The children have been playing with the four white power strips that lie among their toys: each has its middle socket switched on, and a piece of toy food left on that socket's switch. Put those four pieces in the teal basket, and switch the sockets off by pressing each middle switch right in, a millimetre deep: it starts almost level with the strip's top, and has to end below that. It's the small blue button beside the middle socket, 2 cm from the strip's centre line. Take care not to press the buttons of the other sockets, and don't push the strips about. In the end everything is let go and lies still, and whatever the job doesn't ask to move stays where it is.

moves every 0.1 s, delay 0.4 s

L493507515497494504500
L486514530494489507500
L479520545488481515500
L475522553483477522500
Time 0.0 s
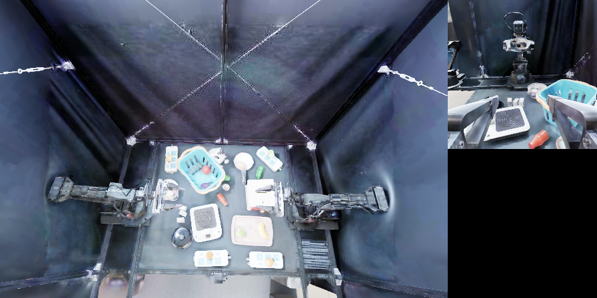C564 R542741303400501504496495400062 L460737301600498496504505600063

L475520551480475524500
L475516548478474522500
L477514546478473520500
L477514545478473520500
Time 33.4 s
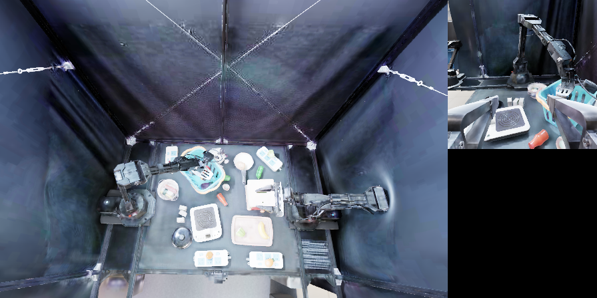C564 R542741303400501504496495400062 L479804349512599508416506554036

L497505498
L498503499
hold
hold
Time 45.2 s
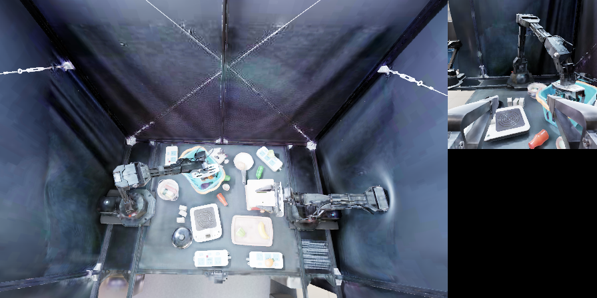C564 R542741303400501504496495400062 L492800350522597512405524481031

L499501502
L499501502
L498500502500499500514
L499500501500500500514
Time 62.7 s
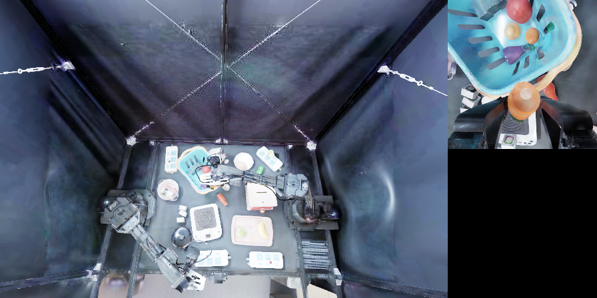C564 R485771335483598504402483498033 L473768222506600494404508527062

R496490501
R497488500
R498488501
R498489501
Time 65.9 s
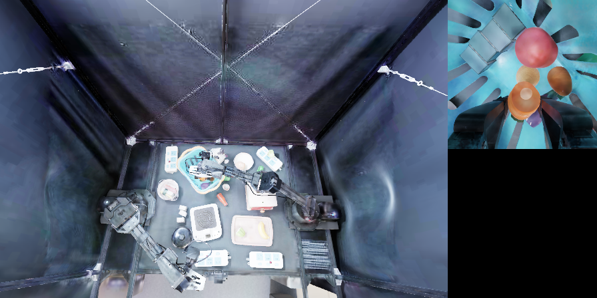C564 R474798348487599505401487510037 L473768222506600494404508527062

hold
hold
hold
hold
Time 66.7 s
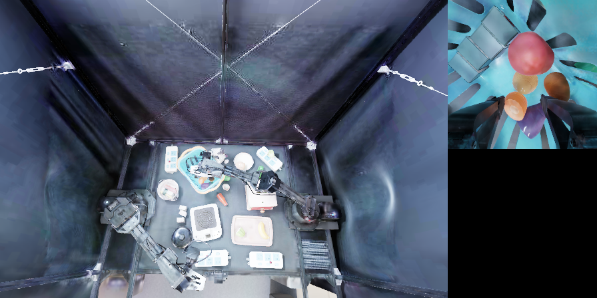C564 R475801350489599504401489512046 L473768222506600494404508527062

R503438495503494504500
R505417491504489506500
R519422473503480499500
R532437455501474492500
R542460439500467488495
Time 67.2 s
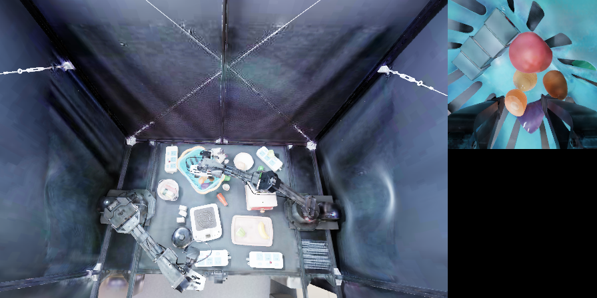C564 R476794349489599504401489510046 L473768222506600494404508527062

R547478431500463487495
R550490431500459488493
R552494433499457489495
R551496436498456490493
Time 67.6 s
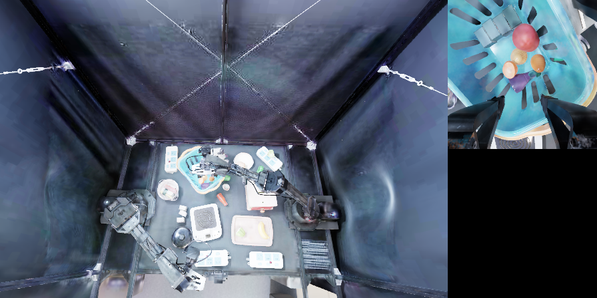C564 R485773338495600502402495480044 L473768222506600494404508527062

R550498438498456490495
R548498441498455489493
R547499442498455489495
R547500443498455489493
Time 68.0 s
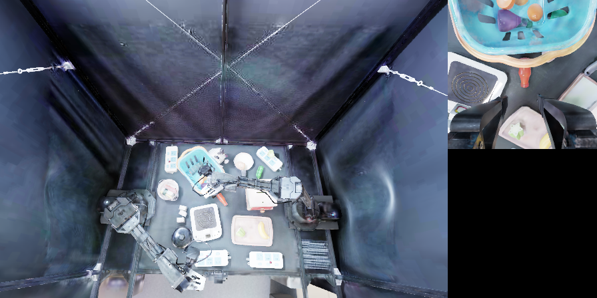C564 R502770314508600501426506433035 L473768222506600494404508527062

R546500445497455489495
R546500446497455488493
R545500448497455488495
R545500447498456488493
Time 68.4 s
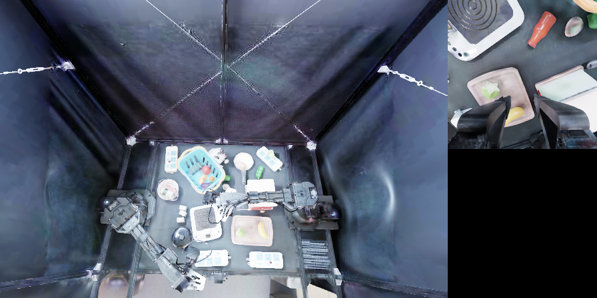C564 R519769290520598505483509402026 L473768222506600494404508527062

R545501448498456488495
R546502448498455487493
R546503447498455487495
R548509446499455487494
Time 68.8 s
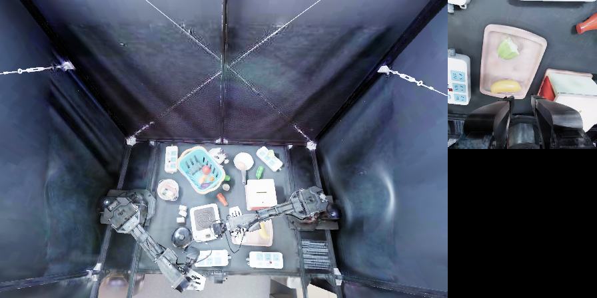C564 R532769274527595513532504405018 L473768222506600494404508527062

R548517445500455487500
R546533448501458487500
R544546451502461488500
R534560465503474492493
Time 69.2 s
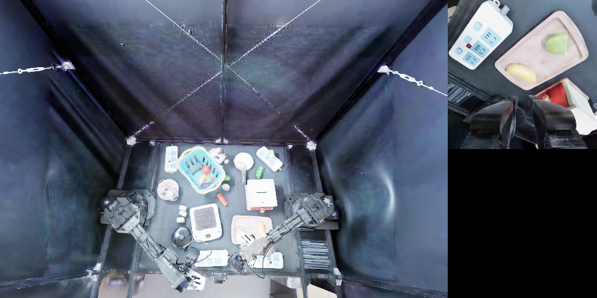C564 R547769255529592525578492437009 L473768222506600494404508527062

R525568476503485496493
R514560490502494498500
R507548498502497498500
R506529502
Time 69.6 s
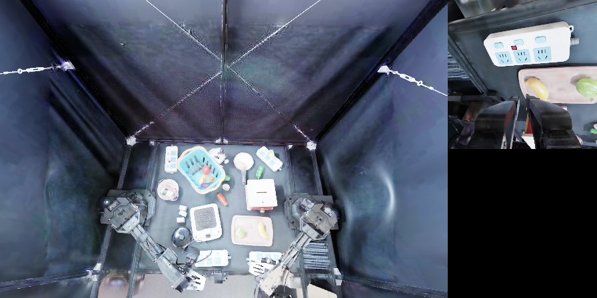C564 R562784237525589539596481481000 L473768222506600494404508527062

R505515503
R506507503
R506506503
R506506503
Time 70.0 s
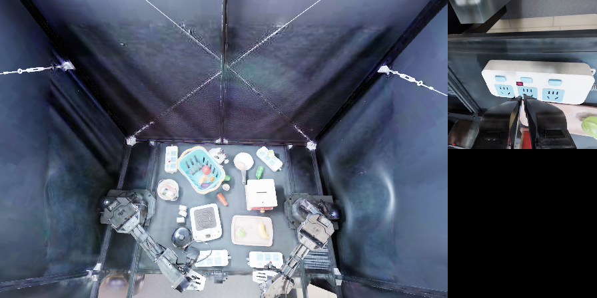C564 R563798235524589540597481484000 L473768222506600494404508527062

R506505503
R505504502
R503502501
R502502500
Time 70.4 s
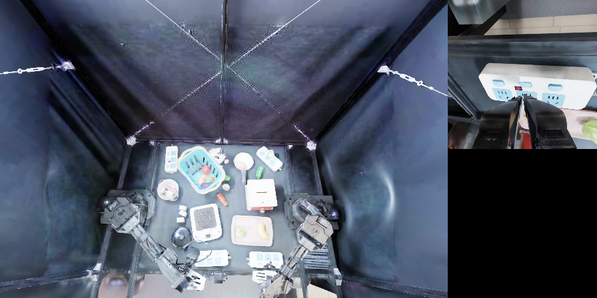C564 R563798235524588540597481484000 L473768222506600494404508527062

hold
hold
hold
hold
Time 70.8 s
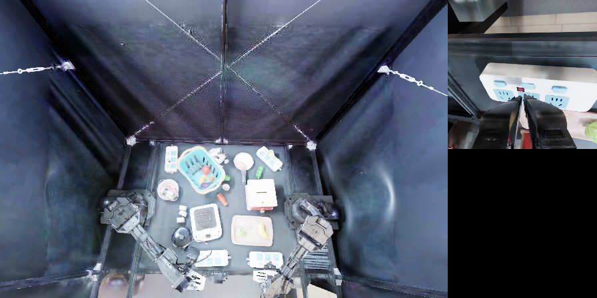C564 R564799236525588541597480485000 L473768222506600494404508527062

hold
R499500500
R497501499
R497501500
R497501499
R497500499
R497500499
R497500499
R497500499
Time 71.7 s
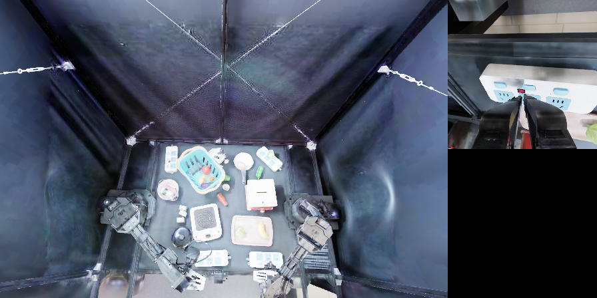C564 R565800236525587542597479485000 L473768222506600494404508527062

R497500499
R497500499
R498500499
R497499500
R498499500
R498500499
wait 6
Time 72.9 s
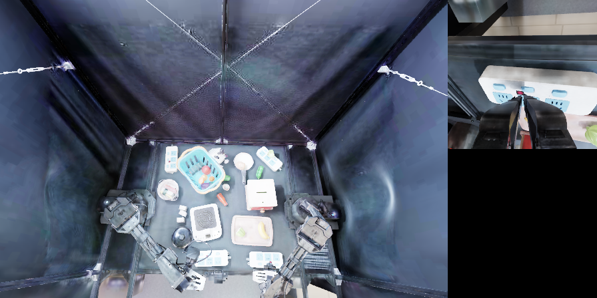C564 R564800235525588541597480485000 L473768222506600494404508527062

hold
R499500501
R498500502
R498500502
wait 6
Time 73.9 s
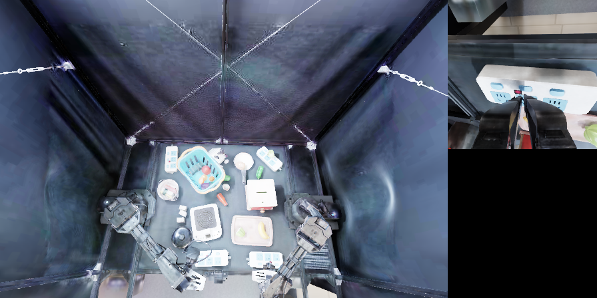C564 R563800236525588541597480485000 L473768222506600494404508527062

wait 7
R501500500
R502502500
R501502499
R501503500
R501504500
R501504500
R501505500
R501505500
R501506500
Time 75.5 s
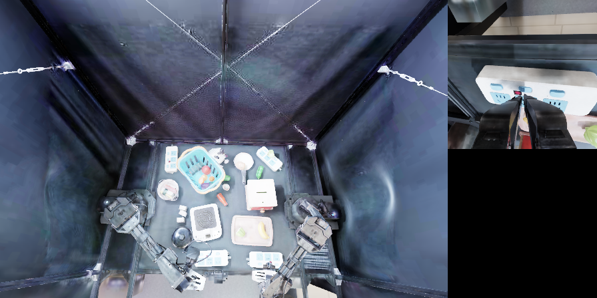C564 R563801236525588541597480485000 L473768222506600494404508527062

R501506501
R502507501
R502508502
R502507502
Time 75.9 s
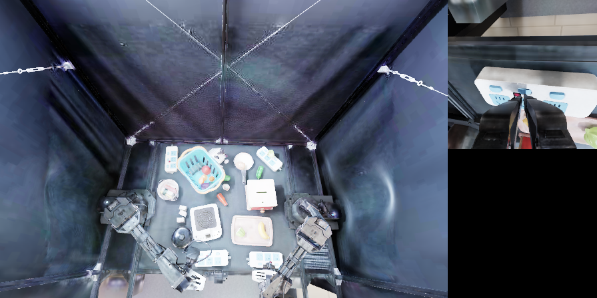C564 R563802236525588541597480485000 L473768222506600494404508527062

R502506501
R502506501
R502506502
R502506502
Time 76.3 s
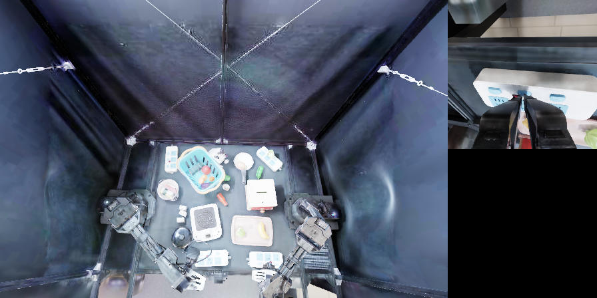C564 R563802236524588540597480485000 L473768222506600494404508527062

R502506501
R502506501
R502506501
R502506501
R502506501
R502506501
R502506501
R502506501
R502506501
R501485501
R500464500
R502441506500502500500
R502426510498504502500
R506431529497511505514
R509440546497518507507
R513458562497526509506
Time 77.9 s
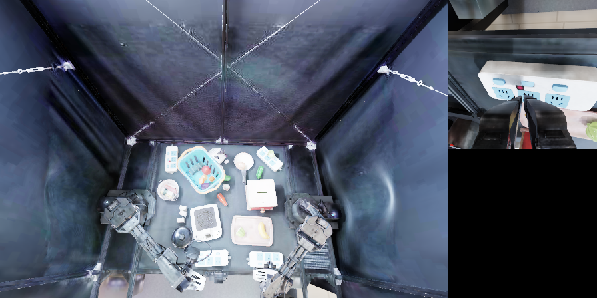C564 R564794237526587543596479484000 L473768222506600494404508527062

R516472570498531509500
R518486573498537511507
R518495573498541511505
R517500568499544510508
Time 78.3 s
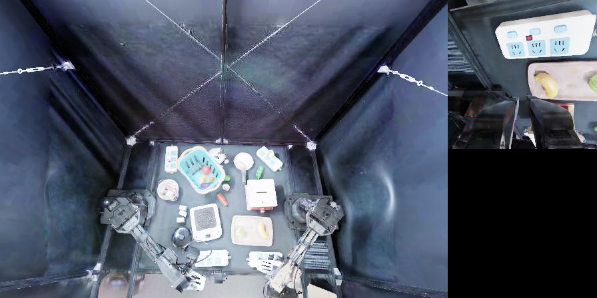C564 R568771254526591533592487463007 L473768222506600494404508527062

R516502563500545510506
R514503556500546509509
R513503551500546508506
R512503548501546507508
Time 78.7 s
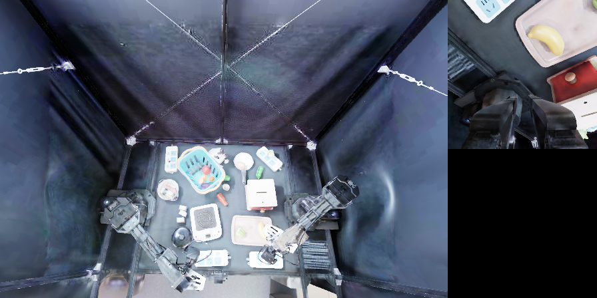C564 R574768276526594520569496428015 L473768222506600494404508527062

R511503546501546506506
R510503543502546505508
R508503543502547505506
R509503542502547505508
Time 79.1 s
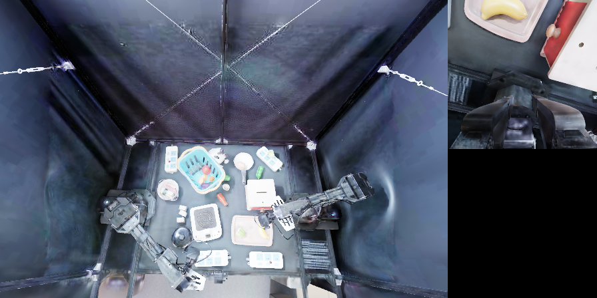C564 R579768297521598505513503401027 L473768222506600494404508527062

R509503543502547505506
R509503544502547504509
R509503545502547504506
R509503549503547504508
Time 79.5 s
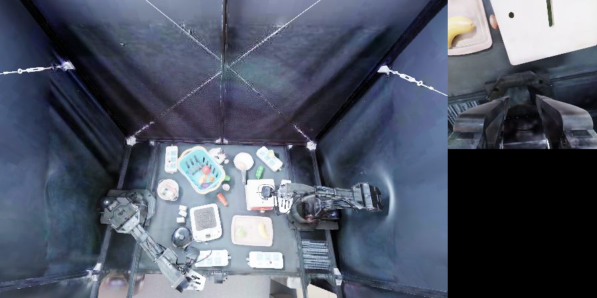C564 R582768310514599499464504407036 L473768222506600494404508527062

R510503553504547504506
R511502560504546505509
R512501566505546505506
R514503574506545505508
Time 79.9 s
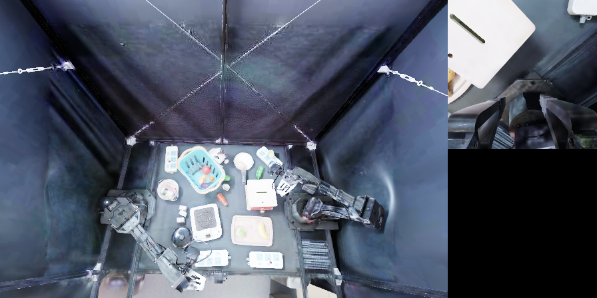C564 R586768325506600497419503442046 L473768222506600494404508527062

R515506578506542505506
R516514580506537505505
R516522578505532504500
R513529564503522502500
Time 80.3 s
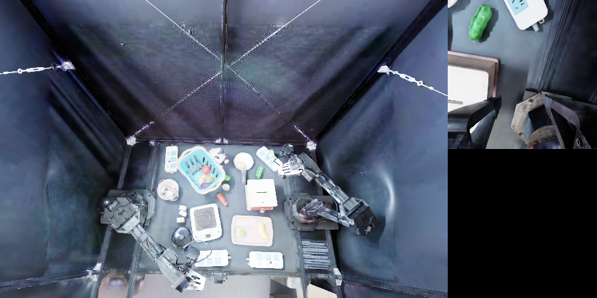C564 R591769346499600502400499495056 L473768222506600494404508527062

R510533551502513501500
R505522530501506501500
R501510516501503501500
R501502509
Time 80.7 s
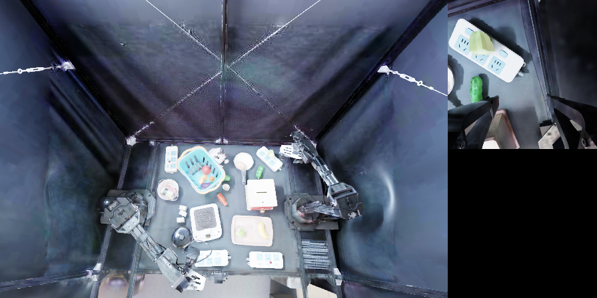C564 R597778373497600508406494534061 L473768222506600494404508527062

R500501507
R500500507
R501500506
R501500505
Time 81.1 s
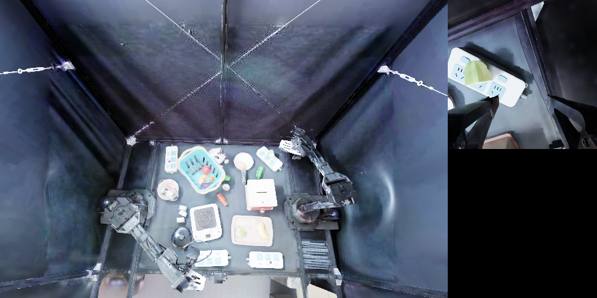C564 R598782377496600508407493537061 L473768222506600494404508527062

R500500503
hold
hold
hold
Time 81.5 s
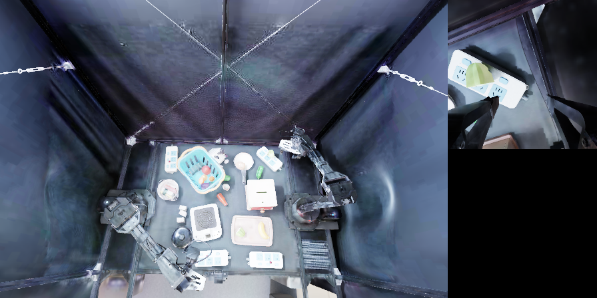C564 R598782379496600509408493538061 L473768222506600494404508527062

R488506504500498499500
R476512508500495500500
R460520512500492500500
R450524514500490500500
R458526511500491500500
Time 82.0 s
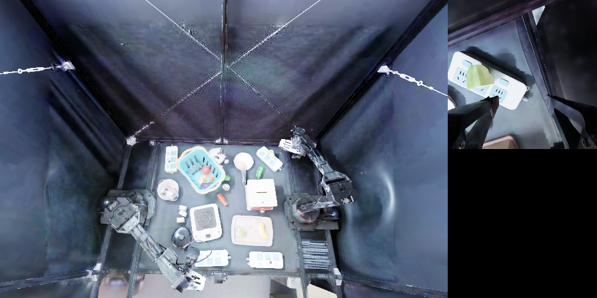C564 R597783380497600509408494538061 L473768222506600494404508527062

R468527508500493500500
R484527504500496500500
R494528501
R498520498
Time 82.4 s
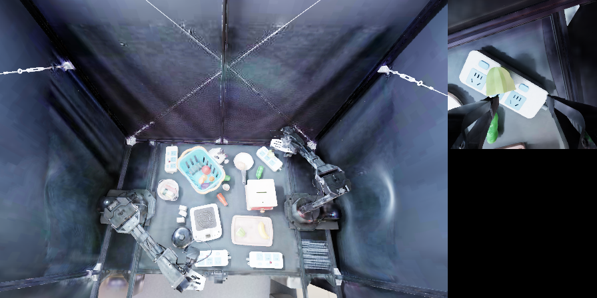C564 R582792384496600508404493528061 L473768222506600494404508527062

R502515494
R504510493
R502506494
R502504495
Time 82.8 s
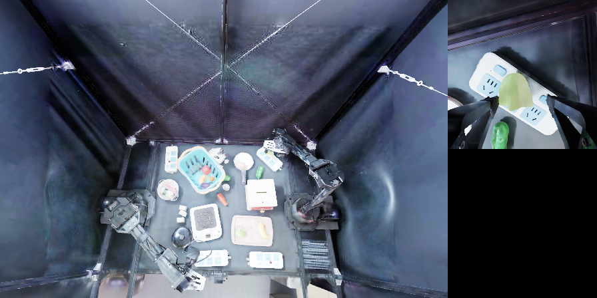C564 R579799386495599510404492526061 L473768222506600494404508527062

R502503494
R502503494499500500495
R502502495499500500495
R501501496500500500490
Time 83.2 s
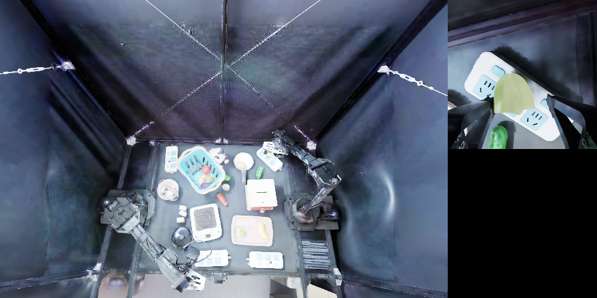C564 R579800386495599509404493526061 L473768222506600494404508527062

R501499498500500500490
R500499499500500500490
R500498500500500500490
R500498500500500500490
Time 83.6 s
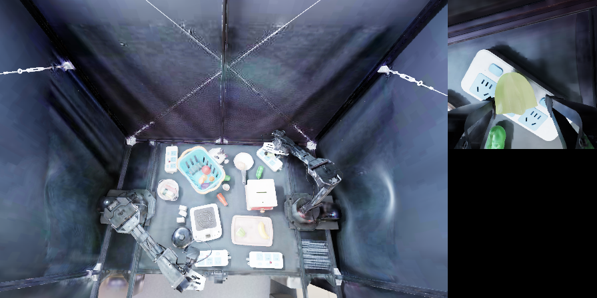C564 R580801385495600508404494526054 L473768222506600494404508527062

R500498500500500500490
R500498501501500500495
R500499501501500500495
R500500500500500500495
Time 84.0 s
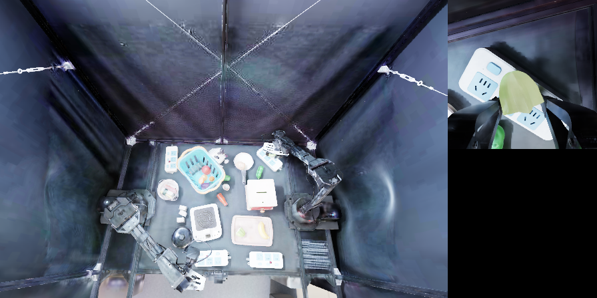C564 R580801385496600508404494526043 L473768222506600494404508527062

R499500500500500500505
hold
hold
R499483500
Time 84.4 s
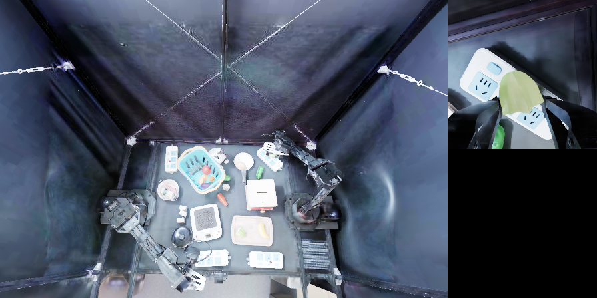C564 R580801385496600508404494526043 L473768222506600494404508527062

R499466500
R490444499501497500500
R481432496501494501500
R463436487501487500500
R450443481501482500500
R437459475500478500500
R431470473500476500500
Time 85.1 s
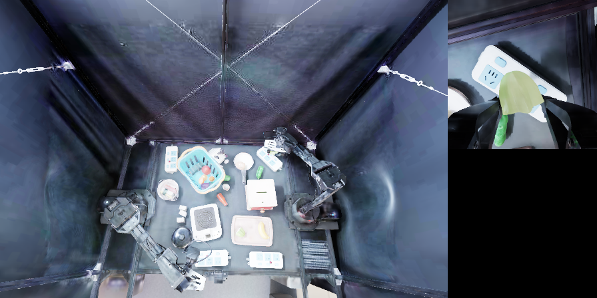C564 R578785384496600507403494524043 L473768222506600494404508527062

R428484472500476500500
R426493471500476500500
R426498470500477500500
R426499471500478500500
